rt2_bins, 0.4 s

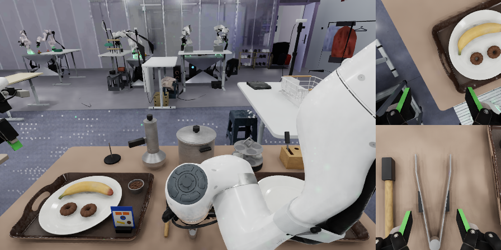R 343 -18 30, 57 -1 -82, -1 -100 1, 76. L 418 542 239, 18 -9 -98, -41 -91 0, 89. Camera -102 -24 555, 90 3 -43, 3 -100 -2

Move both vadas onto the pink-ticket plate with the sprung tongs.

0 133 128 122 128 128 128 37 128 128 128 128 128 128 1
